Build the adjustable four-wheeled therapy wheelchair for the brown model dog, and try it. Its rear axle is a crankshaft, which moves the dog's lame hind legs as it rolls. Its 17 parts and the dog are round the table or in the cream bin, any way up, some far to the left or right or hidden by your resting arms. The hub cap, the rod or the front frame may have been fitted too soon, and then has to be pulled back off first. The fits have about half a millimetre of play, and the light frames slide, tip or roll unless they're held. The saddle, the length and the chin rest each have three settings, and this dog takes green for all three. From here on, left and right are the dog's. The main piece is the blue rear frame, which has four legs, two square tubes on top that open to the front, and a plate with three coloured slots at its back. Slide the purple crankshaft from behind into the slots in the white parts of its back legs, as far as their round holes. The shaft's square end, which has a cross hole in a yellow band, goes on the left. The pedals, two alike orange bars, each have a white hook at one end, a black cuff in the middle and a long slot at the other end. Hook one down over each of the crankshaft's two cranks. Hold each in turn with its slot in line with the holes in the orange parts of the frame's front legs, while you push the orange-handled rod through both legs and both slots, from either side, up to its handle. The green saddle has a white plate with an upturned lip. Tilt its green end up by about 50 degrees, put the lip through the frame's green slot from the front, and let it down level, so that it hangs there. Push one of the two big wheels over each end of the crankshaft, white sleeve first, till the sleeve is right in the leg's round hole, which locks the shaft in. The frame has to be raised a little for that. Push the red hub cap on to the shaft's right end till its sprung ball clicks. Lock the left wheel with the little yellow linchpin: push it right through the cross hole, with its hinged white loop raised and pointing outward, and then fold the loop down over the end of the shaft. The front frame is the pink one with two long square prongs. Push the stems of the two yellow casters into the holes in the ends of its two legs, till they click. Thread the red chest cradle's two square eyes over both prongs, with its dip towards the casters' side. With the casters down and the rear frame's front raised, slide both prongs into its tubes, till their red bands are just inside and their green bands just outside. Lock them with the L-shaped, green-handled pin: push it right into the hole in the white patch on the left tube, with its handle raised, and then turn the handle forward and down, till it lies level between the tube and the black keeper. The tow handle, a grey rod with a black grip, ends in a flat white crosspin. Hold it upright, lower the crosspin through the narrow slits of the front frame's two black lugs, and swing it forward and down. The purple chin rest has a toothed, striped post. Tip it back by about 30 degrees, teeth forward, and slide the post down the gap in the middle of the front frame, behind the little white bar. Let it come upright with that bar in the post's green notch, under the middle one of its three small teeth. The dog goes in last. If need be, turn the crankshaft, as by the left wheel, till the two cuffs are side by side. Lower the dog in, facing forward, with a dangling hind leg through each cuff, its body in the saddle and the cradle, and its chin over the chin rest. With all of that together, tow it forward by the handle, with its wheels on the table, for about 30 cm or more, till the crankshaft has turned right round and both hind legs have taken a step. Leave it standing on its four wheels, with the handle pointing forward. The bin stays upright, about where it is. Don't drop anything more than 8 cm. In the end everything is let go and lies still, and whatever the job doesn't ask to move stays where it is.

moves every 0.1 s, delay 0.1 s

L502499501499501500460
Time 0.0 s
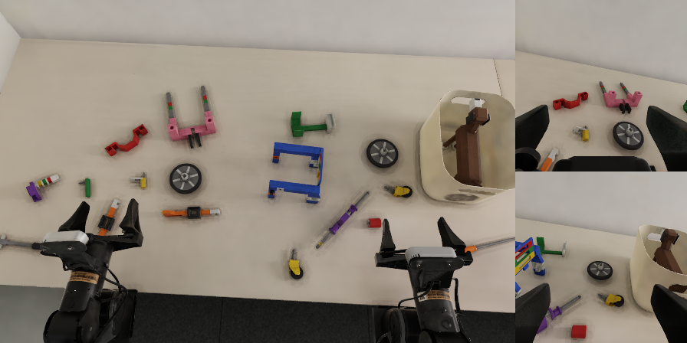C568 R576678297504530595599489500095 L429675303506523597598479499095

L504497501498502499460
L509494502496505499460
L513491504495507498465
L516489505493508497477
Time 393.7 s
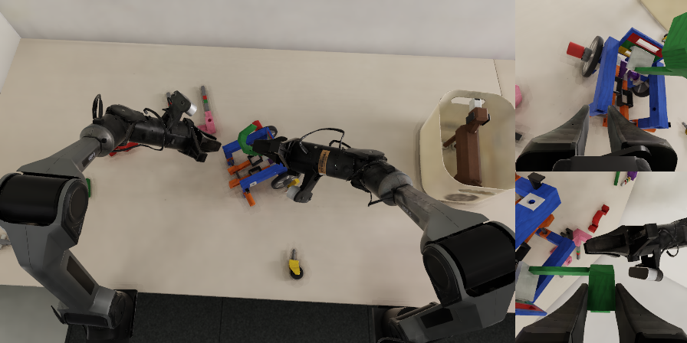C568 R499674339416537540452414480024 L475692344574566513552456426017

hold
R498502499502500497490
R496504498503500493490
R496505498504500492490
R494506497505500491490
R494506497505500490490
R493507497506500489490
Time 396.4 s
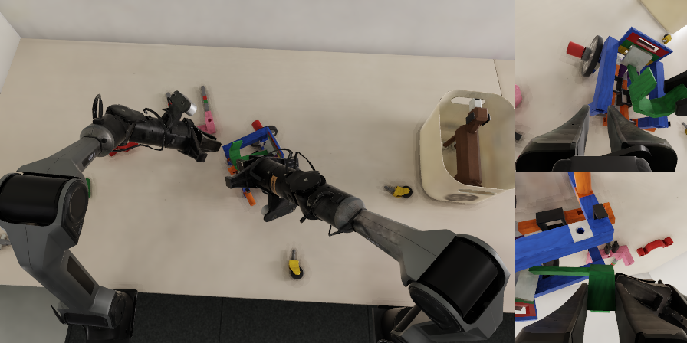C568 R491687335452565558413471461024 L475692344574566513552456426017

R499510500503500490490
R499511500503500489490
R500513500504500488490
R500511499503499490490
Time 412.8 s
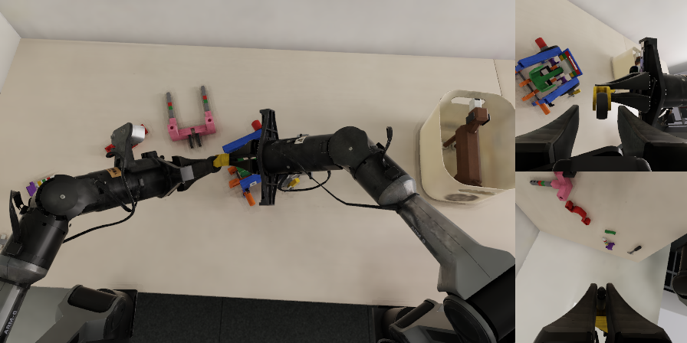C568 R484654319417553519497529404007 L476646310575552541563425480037

L515506510502498500500
L515510512502498500500
L511512510
L508511507
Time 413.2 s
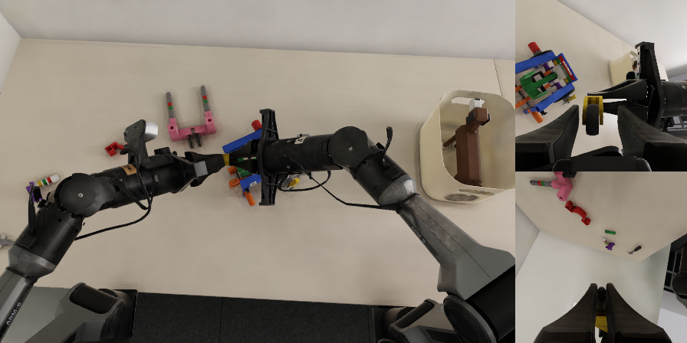C568 R484654319417553519497530404007 L482647314575550544562425480037

L504509503
L501508500
L500507499
L499506498
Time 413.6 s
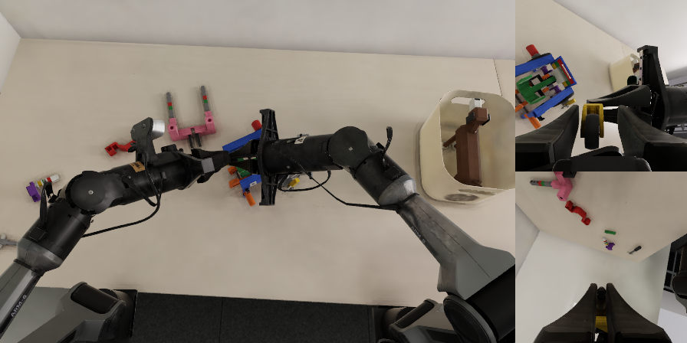C568 R484654319417553519497530404007 L483648315574549545562424480037

L499506498
L499506498
L499505498
L500503499
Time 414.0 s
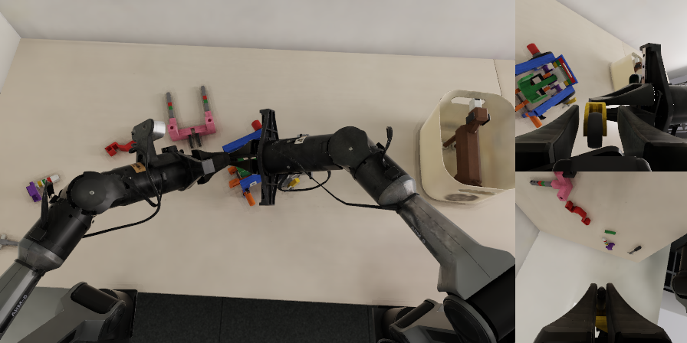C568 R484654319417553519497530404007 L483649314574550544563425480037

hold
hold
hold
L500500500500500501462
L500500500500500501462
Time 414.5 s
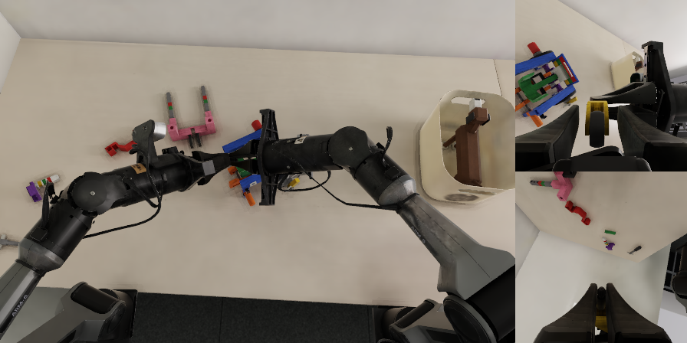C568 R484654319417553519497530404007 L483650314574550544563425480023

L499500500500499500477
L500499500500500500481
L500499500500500500481
L500499500500500500481
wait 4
R500500500500500500514
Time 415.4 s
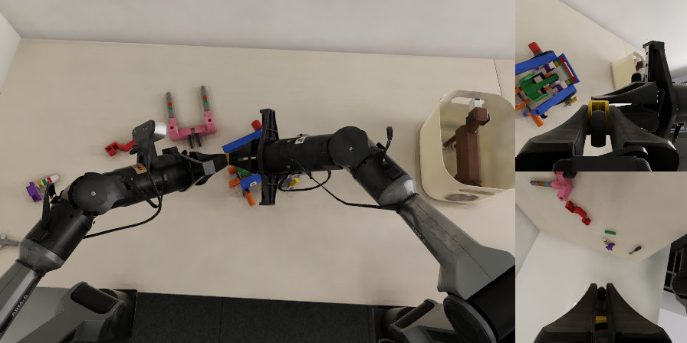C568 R484654319417553519497530405007 L483650314574551544563425480019

R500500500500500500509
R500500500500500500506
hold
hold
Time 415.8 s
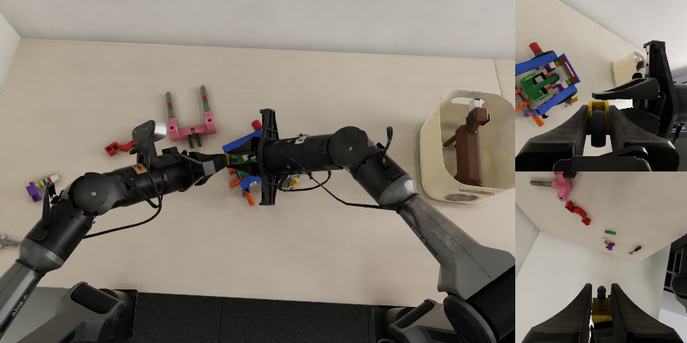C568 R485654319417553519497530405016 L483650314574551544564426480019

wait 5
R503498500
R505497499
R511493498
R516490496
R526489495504498498500
R533491495508497495500
R543503498518494487500
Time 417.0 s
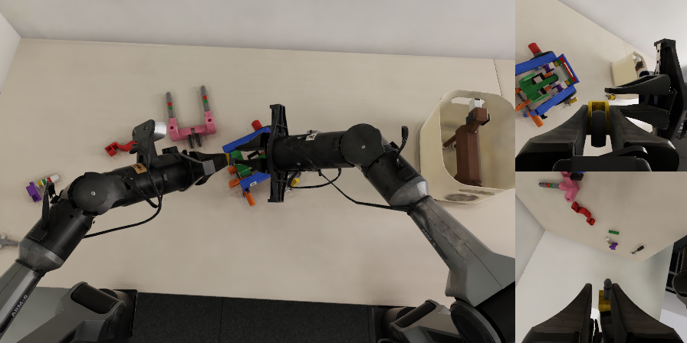C568 R491650320418553522496534406016 L483649314574551544563425480019

R549515500527491480500
R554523502532487475500 L502504508499502504490
R555525503533486472500 L504506516499504509490
R556524503532485471500 L504514533498507517490
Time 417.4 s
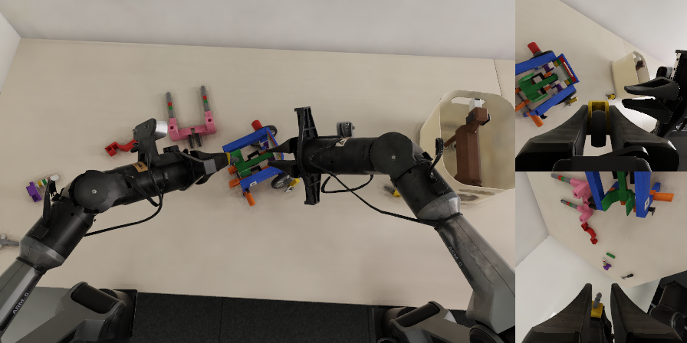C568 R507656320428563530518559421016 L484650316573553542565427479019

R556522503532485470500 L502522546497508524490
R557521502530484469500 L497532555496508528490
R556520501529483467500 L491537557496507530490
R556519499527482466500 L485541556496505529490
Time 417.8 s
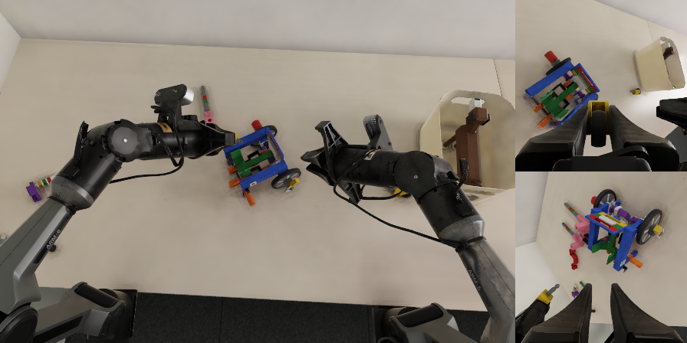C568 R525664320444572541551569449016 L485658333560573533580446473019

R556518497526481465500 L480542554496504528490
R555517495523480464500 L476543552496502527490
R554516494521480463500 L472543551496501527490
R552515492519479462500 L470542548496500526490
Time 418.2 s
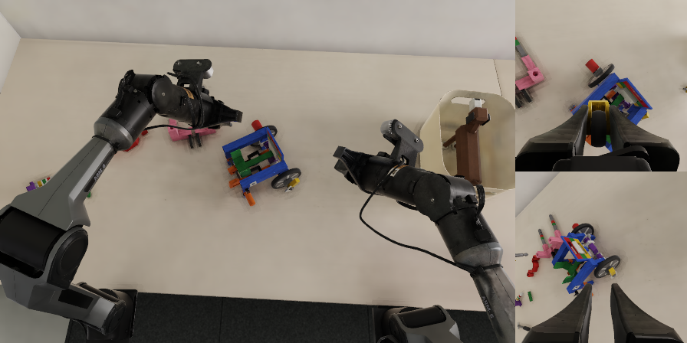C568 R544670318463578550583553480016 L480671350537589527591471471019

R552515491517479462500 L468540545496499525490
R546512491514481465500 L470536537497498521490
R541511491511482468500 L473533530498498518490
R530507493508487476500 L481527518499498511490
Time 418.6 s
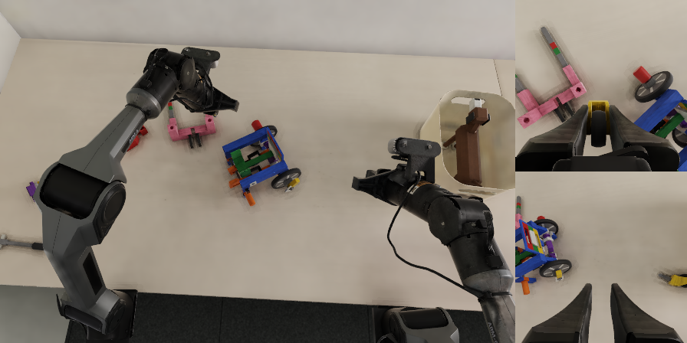C568 R560674316481580557598519506016 L472684363514596523596493471019

R522506494505490481500 L489523510500498506490
R513504496503494489500 L494516505501499503490
R508502498502497494500 L496512504
R504502499501499497500 L497509503
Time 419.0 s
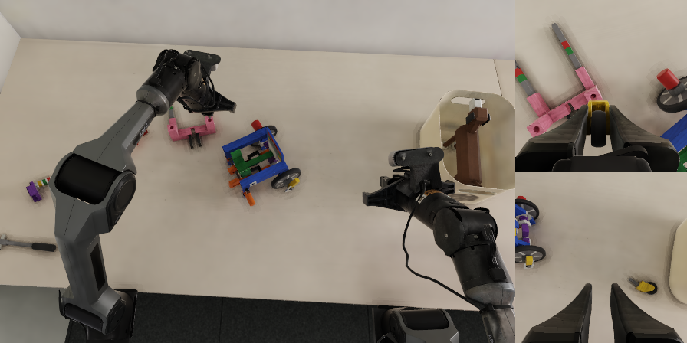C568 R566675314488580558599503516016 L471690365510597522596497472019

R503501499 L497506502
R502501499 L497504501
R502501499 L497503501
R502501499 L497503501
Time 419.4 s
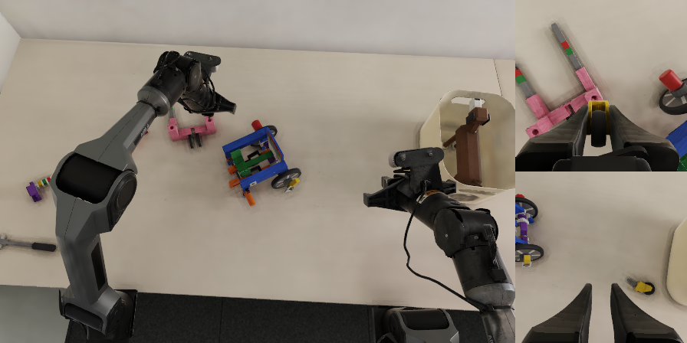C568 R566676314488580558599503516016 L471690365510597522596497472019

L497503501
L497502501
L498501500
hold
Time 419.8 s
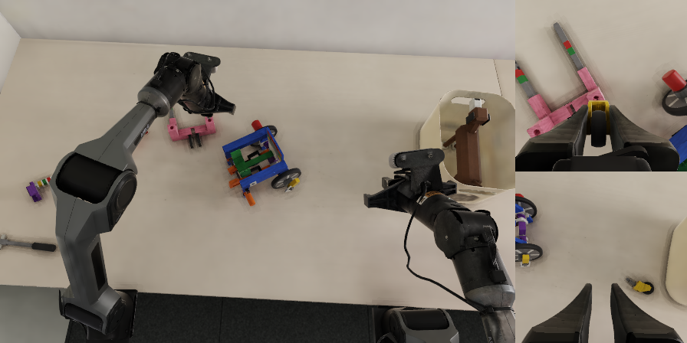C568 R566676314489580559599502516016 L470691365509597523596498472019

hold
hold
hold
R503491502503501500500
R506482504506502499500
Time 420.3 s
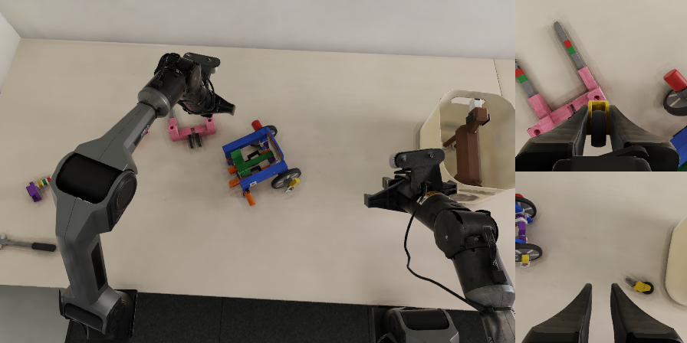C568 R567675314489580559599502515016 L470691365509597523596498472019

R514462506511504497500
R520445508515505496500
R524432504517507495500
R525430498517508494500
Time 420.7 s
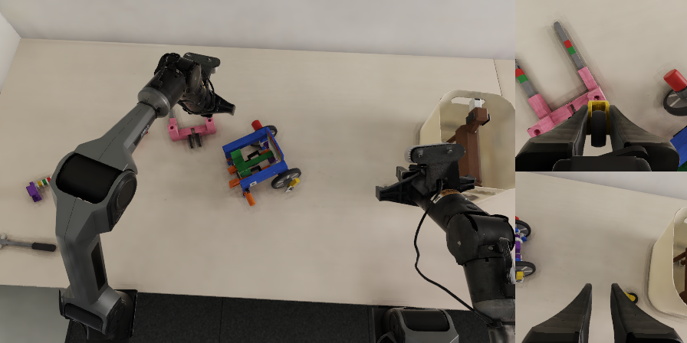C568 R573661317496570571600497509016 L470691365509597523596498472019

R525430490517508493500
R525431485516509494500
R524432479516510494500
R522433474516510494500
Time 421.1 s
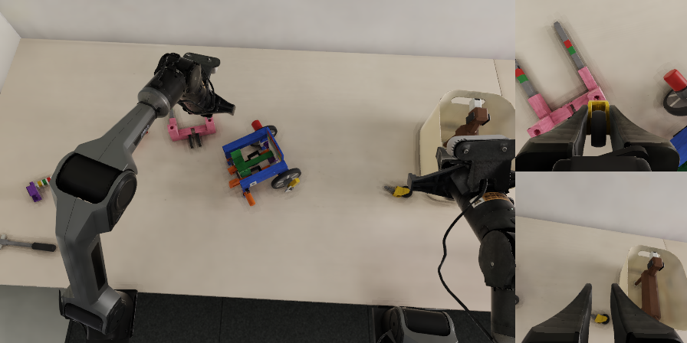C568 R582637315509553584599488497016 L470691365509597523596498472019

R521436468515511493500
R519437464515511493500
R516440459515511492500
R514441455515511492500
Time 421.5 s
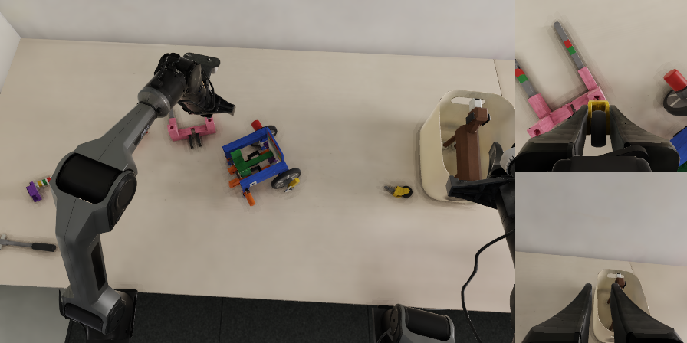C568 R589614304524533591596482481016 L470691365509597523596498472019

R511445452514511493500
R510447449515512494500
R506449446515512495500
R502451444516511495500
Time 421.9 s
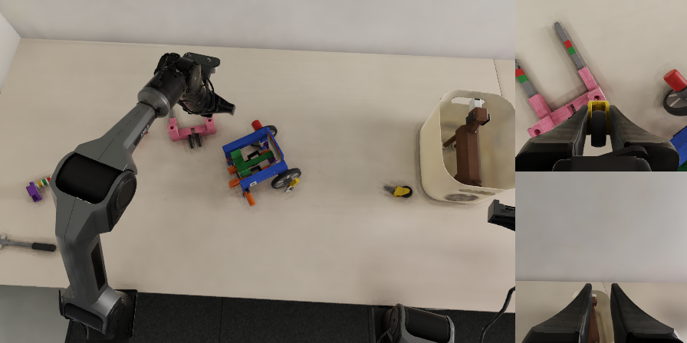C568 R592595288538513591591478465016 L470691365509597523596498472019

R496457468514503499500
R492463493513495502500
R488483530506487507500
R485498557500482510500
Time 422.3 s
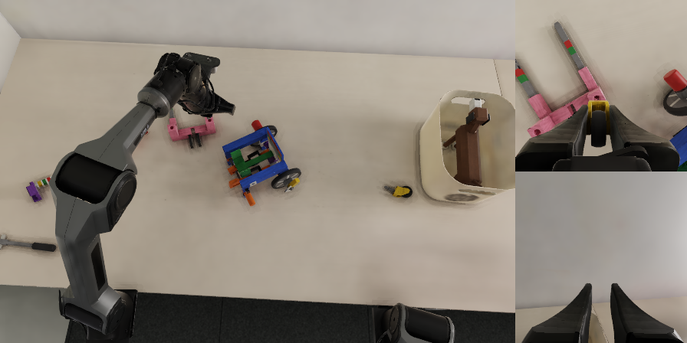C568 R590582281538498592591483462016 L470691365509597523596498472019

R480511571496480511500
R475520574494479512500
R469526570493479512500
R464529567492479513500
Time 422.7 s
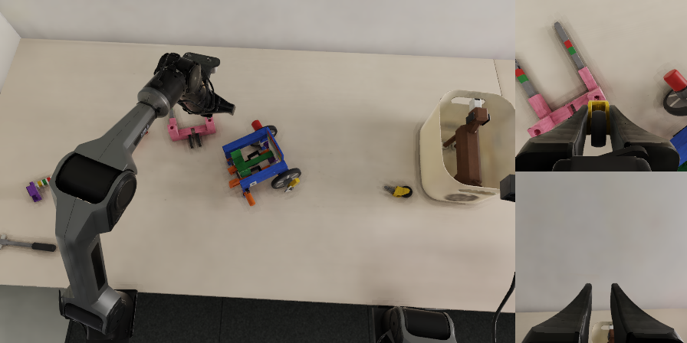C568 R583587304518506598598492483016 L470691365509597523596498472019

R459531562492480513500
R456533559492480512500
R454536553491482512500
R452538549491484511500
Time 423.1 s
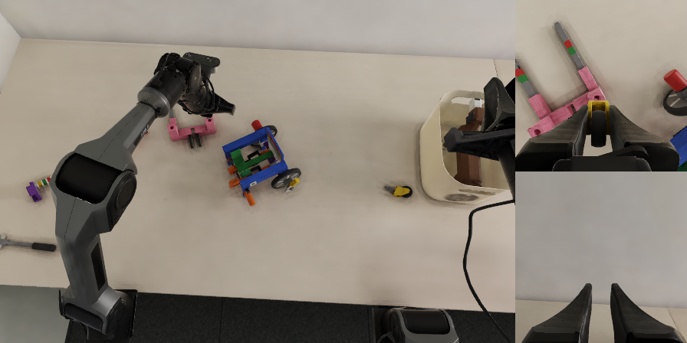C568 R570598323495516599600504504016 L470691365509597523596498472019

R447540544490484511500
R446542540490485512500
R445544534490486511500
R443545530489487511500
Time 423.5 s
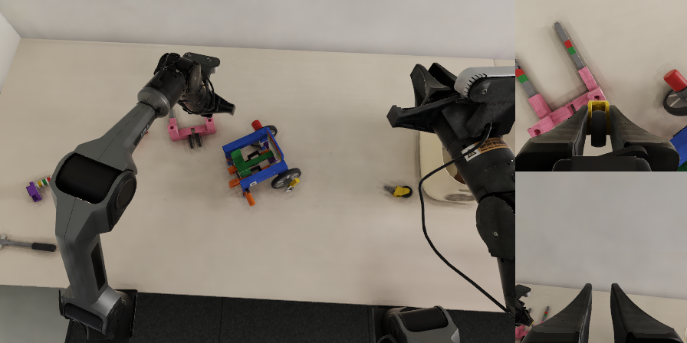C568 R553613336476526594597516520016 L470691365509597523596498472019

R442548525488488510500
R441547520488489510500
R441550514488489509500
R442551510488490509500
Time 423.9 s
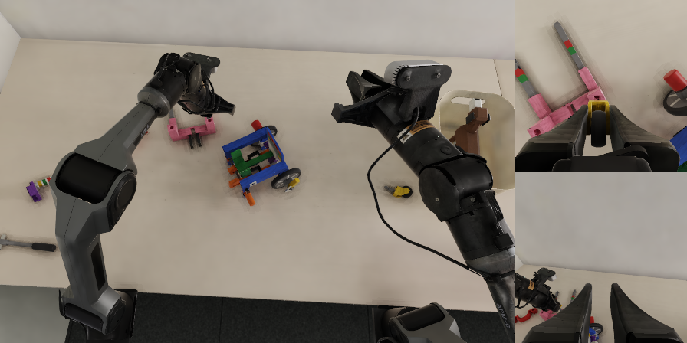C568 R534629343462535586591529529016 L470691365509597523596498472019

R443553505488491508500
R443553502487491508500
R444554497487492507500
R445555493487493506500
